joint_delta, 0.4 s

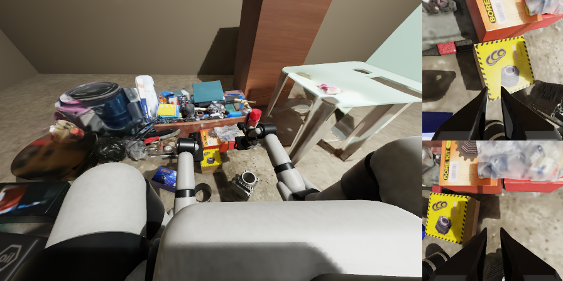R joints -4 7 -9 -103 16 75 -7, 559 -93 151, 40 33 -86, 27 -93 -24, 19. L joints 17 -6 -5 -124 -31 82 -39, 501 113 138, 45 -32 -84, -14 -95 29, 19. Torso joints 11. Base. Camera 63 62 726, 69 -2 -73, -2 -100 1

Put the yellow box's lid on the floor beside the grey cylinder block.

R486484490552500490477501 L469474554543501509499501 B500500500
